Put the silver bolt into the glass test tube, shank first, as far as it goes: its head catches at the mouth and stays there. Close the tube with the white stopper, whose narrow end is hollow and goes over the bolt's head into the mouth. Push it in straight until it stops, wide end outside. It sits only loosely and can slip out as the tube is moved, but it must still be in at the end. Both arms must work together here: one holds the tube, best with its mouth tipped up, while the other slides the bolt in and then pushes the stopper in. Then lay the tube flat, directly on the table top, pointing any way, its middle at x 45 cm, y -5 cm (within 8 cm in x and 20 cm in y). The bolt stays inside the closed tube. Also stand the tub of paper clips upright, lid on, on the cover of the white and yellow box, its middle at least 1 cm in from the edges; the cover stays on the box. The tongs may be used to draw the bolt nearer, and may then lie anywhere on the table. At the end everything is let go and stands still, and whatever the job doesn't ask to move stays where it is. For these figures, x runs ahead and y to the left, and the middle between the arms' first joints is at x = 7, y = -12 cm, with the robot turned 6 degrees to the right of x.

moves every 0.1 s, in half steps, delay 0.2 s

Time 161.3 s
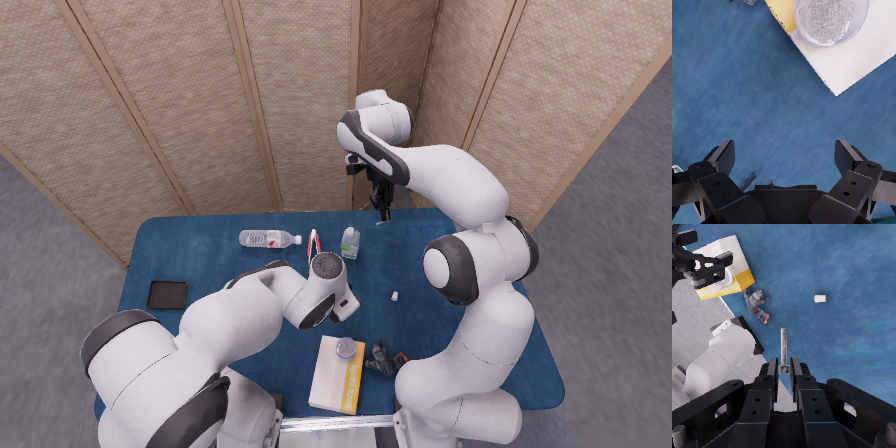C556 R535711401516581444547544577011e565642330 L493760357500599511425507434085e439626277

L421572651503444486493
L403566612503432482481
L388560575505424480486
L395546529503424480481
L404532498505428480491
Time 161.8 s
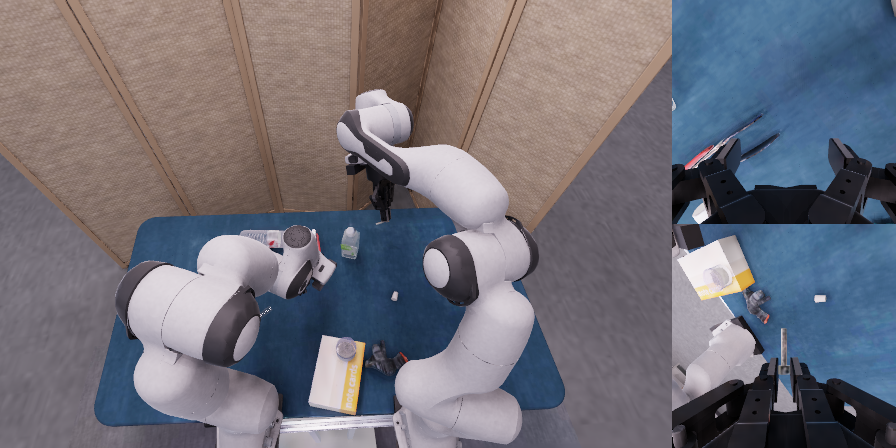C556 R535711401516581444547544577011e565642330 L476771382504599513451513414070e444627301

L421518474505440482484
L432510465505450484492
L438504459505456486485
L442496459505460488492
L440492453503458488489
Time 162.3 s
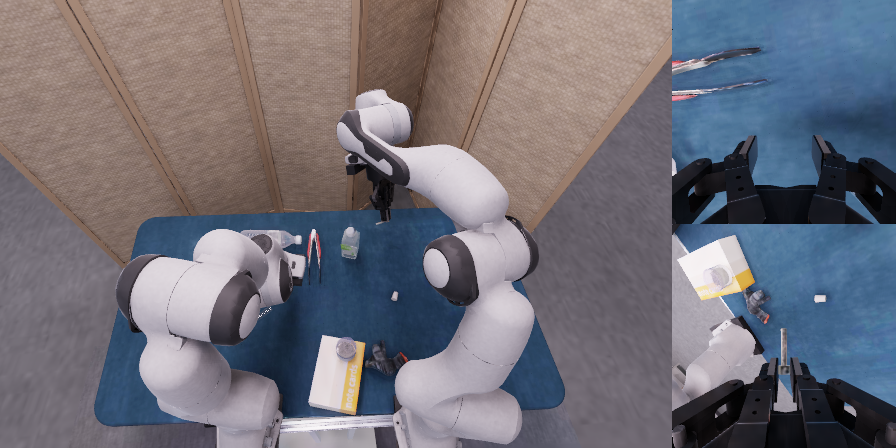C556 R535711401516581444547544577011e565642330 L458777381510598516493516402047e443628305

L436490447503456486495
L421490430503446480500
L406490416501438476500
L406494410499434470500
L412496410498432466500
